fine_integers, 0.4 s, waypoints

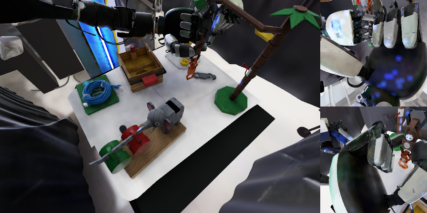R 462 99 152, 96 -21 -17, -21 -98 1, 19, tips 15 94 76, 16 48 80, 15 73 13, 34 72 4, 50 73 -9. L 368 231 104, -16 -85 -50, 96 -25 12, 94, tips 28 -136 69, 30 -14 75, 19 -73 9, 32 -72 -5, 47 -70 -19. Camera 668 -182 402, -41 33 -85, 60 80 2
46246,9876,15220,22841,-2316,19318,1936,1532,9368,7628,1563,4758,8041,1490,7318,1255,3416,7180,368,5020,7325,-898,36829,23131,10350,18228,13128,-9387,9400,2795,-13622,6875,3041,-1356,7451,1874,-7255,927,3161,-7160,-467,4665,-7028,-1865

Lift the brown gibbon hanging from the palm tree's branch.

46266,9870,16060,22842,-2309,19313,0,1532,9368,7628,1563,4758,8041,1489,7318,1255,3416,7180,368,5020,7325,-898,36853,23146,10355,18232,13137,-9371,9400,2796,-13622,6875,3041,-1356,7451,1874,-7255,927,3161,-7160,-467,4665,-7028,-1865
